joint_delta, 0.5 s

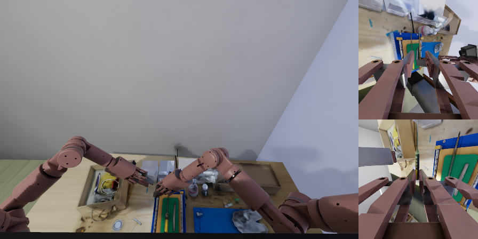R joints -68 110 73 -76 27 76 35, 336 99 249, -1 61 -79, -1 -79 -61, 6. L joints -98 -85 122 -122 -38 86 -60, 370 140 282, 0 -61 -79, 0 -79 61, 23. Torso joints 352. Base. Camera 57 -1 908, 77 0 -64, 0 -100 0

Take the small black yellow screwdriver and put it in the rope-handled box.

R500500500500500500500494 L513464532558548453519499 B500500500
